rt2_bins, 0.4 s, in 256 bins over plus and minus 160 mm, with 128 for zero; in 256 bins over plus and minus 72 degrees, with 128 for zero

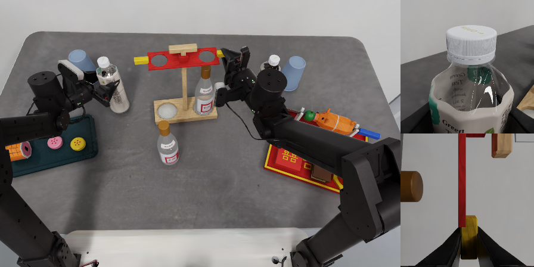R 487 -95 258, 89 46 0, 0 0 100, 14. L 494 233 144, 75 -62 -23, -63 -78 5, 54. Camera -2 -12 747, 46 -3 -89, -1 -100 3

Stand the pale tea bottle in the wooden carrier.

0 128 128 128 128 128 128 255 75 89 140 128 127 128 216
